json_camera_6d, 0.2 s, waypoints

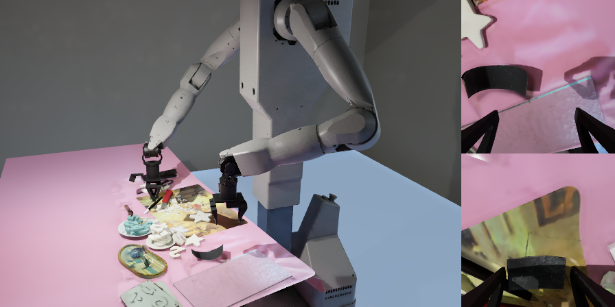R -343 189 1993, 0 97 24, -15 -23 96, 66. L -10 233 1551, -1 94 33, 99 -4 16, 79. Base. Head 0 66. Camera 878, 0 -94 -34
{"right": {"position": [-0.343, 0.189, 1.993], "rotation": [-0.989, 0.035, -0.142, -0.147, -0.234, 0.961], "gripper": 0.066}, "left": {"position": [-0.010, 0.233, 1.551], "rotation": [-0.163, -0.331, 0.930, 0.987, -0.044, 0.157], "gripper": 0.079}, "base": [0.000, 0.000, 0.000], "head": [0.000, 1.156]}

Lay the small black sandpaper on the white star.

{"right": {"position": [-0.335, 0.192, 1.990], "rotation": [-0.990, 0.046, -0.136, -0.143, -0.219, 0.965], "gripper": 0.058}, "left": {"position": [-0.010, 0.233, 1.551], "rotation": [-0.163, -0.330, 0.930, 0.987, -0.044, 0.157], "gripper": 0.080}, "base": [0.000, 0.000, -0.001], "head": [0.000, 1.157]}
